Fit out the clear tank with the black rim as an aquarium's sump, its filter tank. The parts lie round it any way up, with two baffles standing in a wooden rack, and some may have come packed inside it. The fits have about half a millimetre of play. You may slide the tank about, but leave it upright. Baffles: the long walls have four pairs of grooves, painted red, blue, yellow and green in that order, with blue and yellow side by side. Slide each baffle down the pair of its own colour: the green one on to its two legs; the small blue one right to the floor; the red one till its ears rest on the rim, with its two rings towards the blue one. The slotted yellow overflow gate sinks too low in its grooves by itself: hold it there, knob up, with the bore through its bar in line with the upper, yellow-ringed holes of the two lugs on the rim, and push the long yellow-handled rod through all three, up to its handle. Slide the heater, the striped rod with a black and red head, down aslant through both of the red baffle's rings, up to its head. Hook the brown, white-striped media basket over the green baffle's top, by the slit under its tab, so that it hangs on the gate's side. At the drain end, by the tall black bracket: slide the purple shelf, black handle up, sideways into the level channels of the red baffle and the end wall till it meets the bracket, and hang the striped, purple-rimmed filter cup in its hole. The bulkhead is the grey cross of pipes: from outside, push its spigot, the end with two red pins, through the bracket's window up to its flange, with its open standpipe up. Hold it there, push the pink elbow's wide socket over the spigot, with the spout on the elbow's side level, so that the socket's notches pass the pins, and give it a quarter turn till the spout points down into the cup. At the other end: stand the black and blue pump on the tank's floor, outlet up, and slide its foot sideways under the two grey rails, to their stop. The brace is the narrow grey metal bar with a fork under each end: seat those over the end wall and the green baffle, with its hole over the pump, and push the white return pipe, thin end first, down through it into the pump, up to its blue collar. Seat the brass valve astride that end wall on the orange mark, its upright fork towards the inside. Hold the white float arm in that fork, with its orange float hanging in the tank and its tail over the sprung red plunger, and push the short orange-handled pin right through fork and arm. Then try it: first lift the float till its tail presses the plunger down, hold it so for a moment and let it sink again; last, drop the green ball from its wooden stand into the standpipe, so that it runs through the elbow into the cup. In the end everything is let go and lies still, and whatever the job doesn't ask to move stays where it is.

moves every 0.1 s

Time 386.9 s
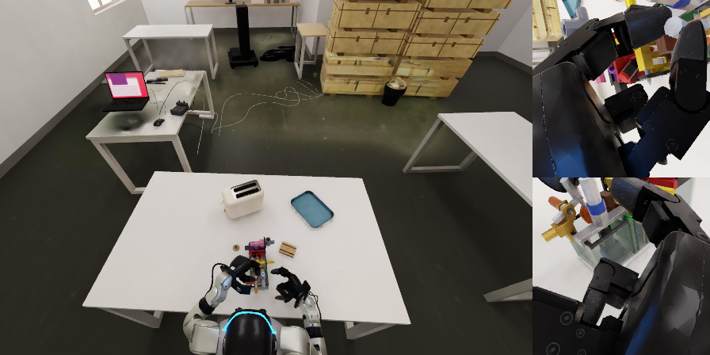C548 R510741319407465489484510598088e545742256 L489742326553583482438523425010e432742285

L499500500
hold
hold
hold
hold
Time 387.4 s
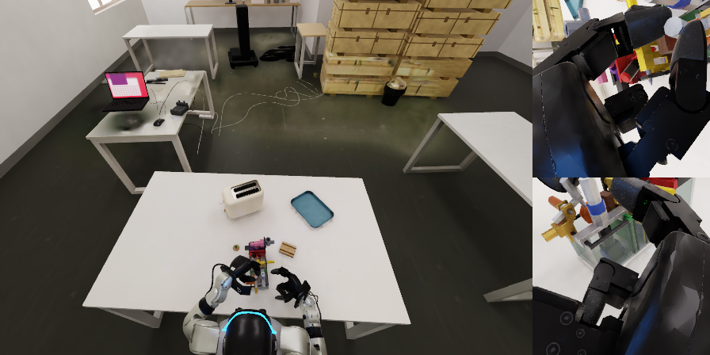C548 R510741319407465489484510598088e545742256 L489742326553583483438524426010e431742285

hold
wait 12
L500501501492500499494
L500503502485501498494
L499504503480500498494
L500504503479500498494
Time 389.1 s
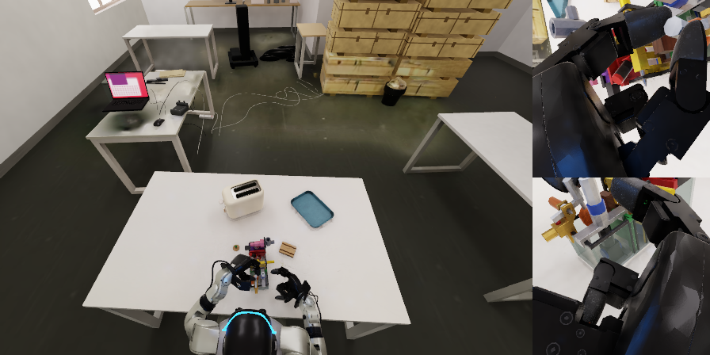C548 R510741319407465489484510598088e545742256 L489743327553580471437514423010e432741288

L500504502478500497494
L499505502478499497494
L500503501485500497494
L500501500492500499494
L501500499496501499494
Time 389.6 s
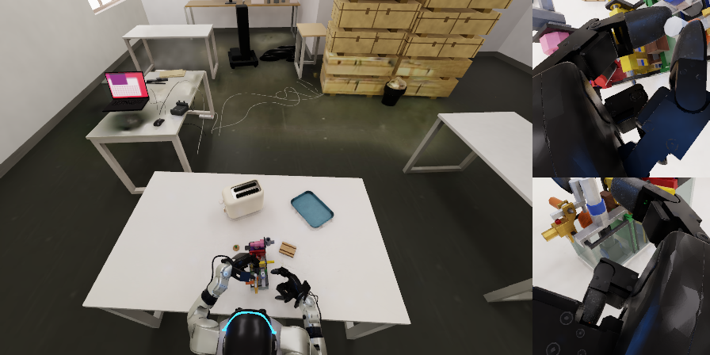C548 R510741319407465489484510598088e545742256 L488744328555571457438499421010e434741291

L501500498
L501500498
L501500498
L501500498
L501500498
L501500498
L501500498
L501500498
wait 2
L501500498498501500522
L501500498498501500522
